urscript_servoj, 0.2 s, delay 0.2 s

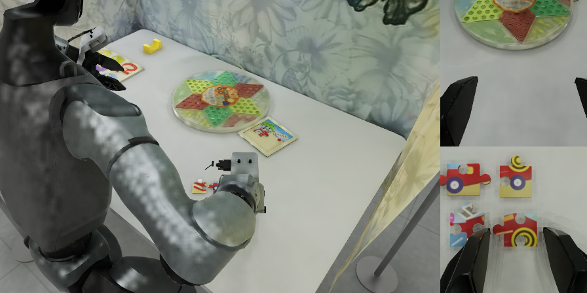R joints 12 -74 9 -25 49 25 15, 192 -222 19, 46 34 -82, 59 -81 0, 43. L joints -3 39 34 -51 -17 75 -57, 234 187 127, 65 -48 -58, -59 -81 1, 81. Camera -156 -451 579, 55 46 -70, 64 -77 0
servoj([0.2049, -1.2941, 0.1602, -0.4300, 0.8575, 0.4431, 0.2633]) # right
rq_move(122) # right
servoj([-0.0483, 0.6862, 0.5938, -0.8941, -0.2988, 1.3096, -0.9899]) # left
rq_move(1) # left

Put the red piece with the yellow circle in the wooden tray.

servoj([0.2279, -1.2983, 0.1481, -0.4239, 0.8593, 0.4425, 0.2642]) # right
rq_move(0) # left
